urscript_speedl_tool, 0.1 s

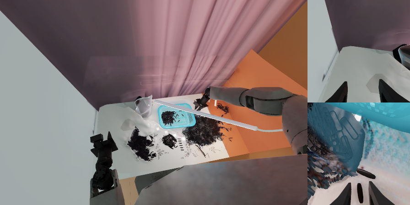R 407 894 467, -30 90 -32, -50 14 86, 22. L -251 584 151, -31 38 87, 94 0 34, 39. Base. Head -26 58. Camera 914, 1 85 52, 100 -1 0

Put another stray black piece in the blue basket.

speedl(in_tool([-0.012, 0.001, 0.001, 0.00, 0.00, 0.00]), a=5) # right
rq_move(192) # right
speedl(in_tool([0.000, 0.000, 0.000, 0.00, 0.00, 0.00]), a=5) # left
rq_move(142) # left
set_base([0.000, 0.000, 0.00])
set_head([0.00, 0.00])
